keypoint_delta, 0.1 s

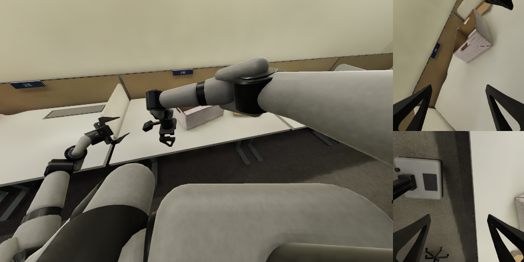R -132 434 368, 0 100 0, -7 0 100, 89. L -369 377 396, 55 21 81, 39 80 -47, 84. Base. Camera 641, 0 72 69, 100 0 0

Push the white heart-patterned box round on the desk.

R500500500500500505500500496 L500500500500500500500500500 B509505496
